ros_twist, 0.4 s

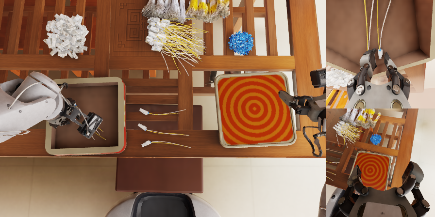R 455 -343 176, 78 22 -58, 27 -96 1, 121. L 384 312 22, 0 0 -100, -86 50 0, 20. Camera 234 16 878, 21 0 -98, 2 -100 0

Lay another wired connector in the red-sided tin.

right_twist: {linear: {x: 0.000, y: 0.000, z: 0.000}, angular: {x: 0.00, y: 0.00, z: 0.00}}
right_gripper: {position: 0.121}
left_twist: {linear: {x: 0.015, y: -0.162, z: 0.108}, angular: {x: 0.01, y: 0.00, z: 0.08}}
left_gripper: {position: 0.022}
